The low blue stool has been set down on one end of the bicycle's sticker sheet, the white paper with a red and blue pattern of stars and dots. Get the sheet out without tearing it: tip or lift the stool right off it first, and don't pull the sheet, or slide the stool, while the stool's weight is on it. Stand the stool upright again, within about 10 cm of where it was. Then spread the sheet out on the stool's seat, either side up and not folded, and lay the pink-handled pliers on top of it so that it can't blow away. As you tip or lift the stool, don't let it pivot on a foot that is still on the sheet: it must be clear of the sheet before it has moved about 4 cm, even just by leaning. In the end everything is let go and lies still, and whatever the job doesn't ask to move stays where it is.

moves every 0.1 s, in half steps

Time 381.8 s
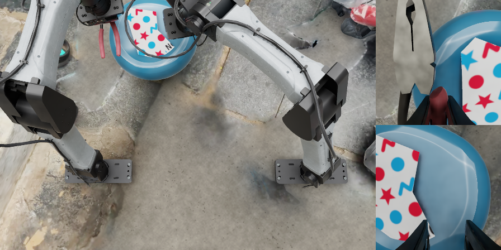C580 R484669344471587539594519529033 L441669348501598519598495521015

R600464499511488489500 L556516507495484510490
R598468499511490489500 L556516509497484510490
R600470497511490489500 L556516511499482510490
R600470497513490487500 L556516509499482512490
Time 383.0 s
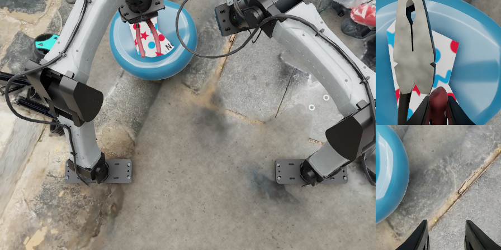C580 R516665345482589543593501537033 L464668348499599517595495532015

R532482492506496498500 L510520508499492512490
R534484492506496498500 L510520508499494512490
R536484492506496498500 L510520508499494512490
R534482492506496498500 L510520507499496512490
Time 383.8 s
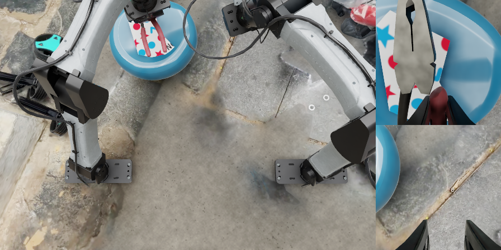C580 R520665345483589543592499539033 L466668349499599516594495534015

R516484491 L498520508501496512490
R516486491 L498522506501498512490
R512486495 L498520506499498510490
R506490496 L498518504500498508490
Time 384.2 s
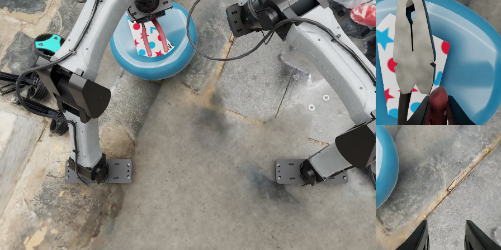C580 R522663345483588545592498539033 L467669349496598517594498534015

L496512502498498506490
R500504498 L496504500
R498504500
hold
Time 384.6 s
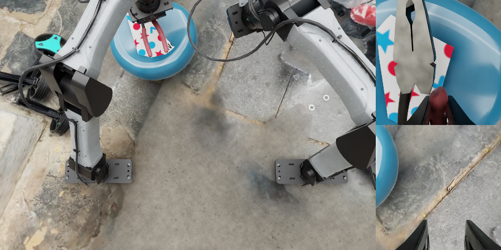C580 R522663344483588545592498539033 L466671350493598517594501535015

hold
hold
hold
hold
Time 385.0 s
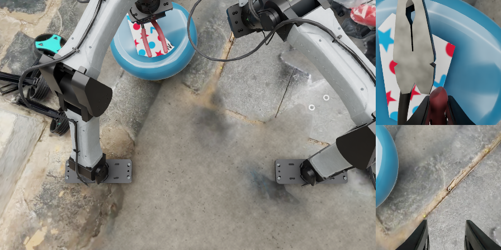C580 R522663344483588545592498539033 L466671349493598516594501535015

hold
L496514500502496498490
L490532497502490498490
L482544491498486500490
L475530481498482500490
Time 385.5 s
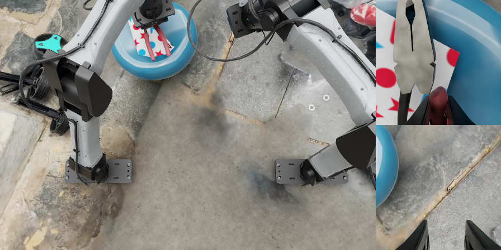C580 R522663344483588545592498539033 L466680350491599514592503538015

L483506487504486498490
L483498487506490498490
L485504489504494498490
L485508489
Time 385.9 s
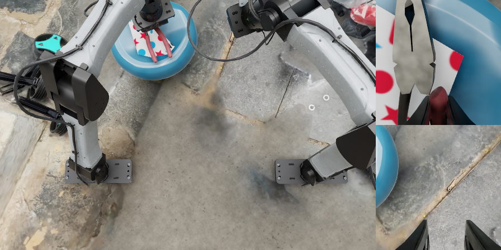C580 R522663344483588545592498539033 L466681350492598517591500541015

L485508487
L485508487
L485508487496496502514
L485508487496496502511
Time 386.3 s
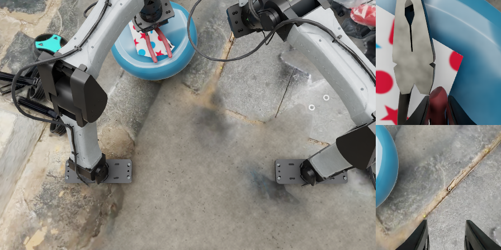C580 R522663344483588545592498539033 L466681350493598518591499541021

L485506489496496502509
L485508487496496502500
L487506487
L487506489
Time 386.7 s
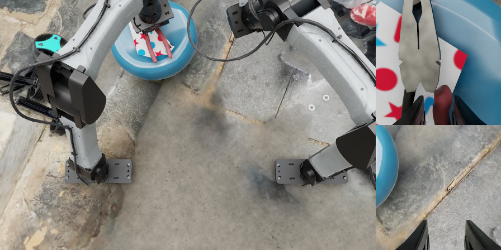C580 R522663344483588545592498539033 L465681349492598518591500542025

L490506493
L494506498
L496494498
L496484496
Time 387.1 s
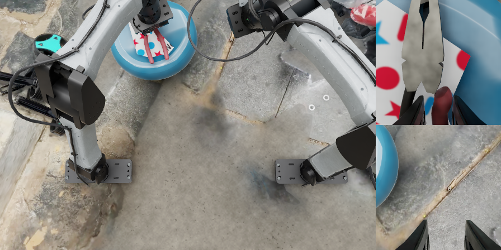C580 R522663344483588545592498539033 L465681349492598518590499543025

L496464494
L500446494
L488422505506500496516
L473408513512502495516
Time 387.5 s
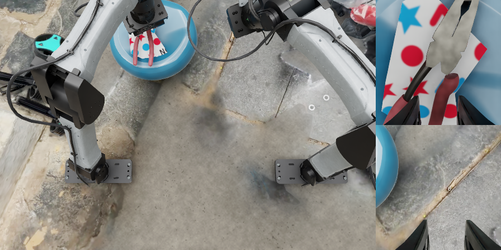C580 R522663344483588545592498539034 L461674344489599511589505544037

L453422512514510495521
L441434509518522495514
L440440501518530497507
L438450497516536499513
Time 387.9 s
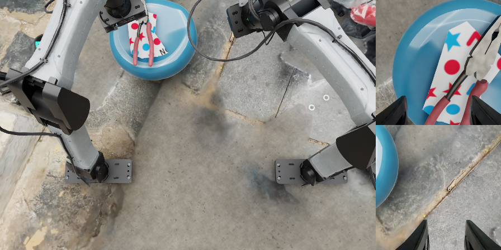C580 R522663344483588545592498539033 L448666345490598516591502542058

L436464495514542501513
L438472495514542501506
L460476498512538501500
L472474501510536499513
